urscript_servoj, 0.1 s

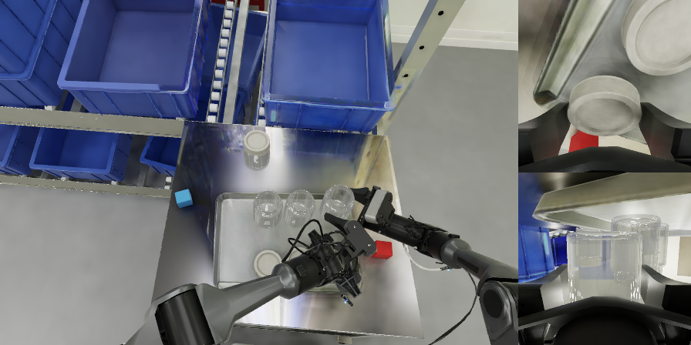R joints 1 113 -50 -74 -61 31, 396 -120 80, 44 85 -28, -89 45 -2, 74. L joints -59 122 -91 5 40 -9, 263 -124 44, 25 -33 -91, 81 59 1, 73. Camera 73 58 819, 48 3 -88, 7 -100 1
servoj([0.0239, 1.9790, -0.8797, -1.3001, -1.0600, 0.5372]) # right
rq_move(34) # right
servoj([-1.0230, 2.1346, -1.5962, 0.0806, 0.6973, -0.1654]) # left
rq_move(39) # left

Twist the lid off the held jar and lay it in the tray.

servoj([0.0445, 2.0464, -0.8681, -1.2270, -1.0798, 0.4573]) # right
rq_move(85) # right
servoj([-1.0103, 2.1426, -1.5654, 0.0426, 0.6631, -0.1438]) # left
rq_move(83) # left
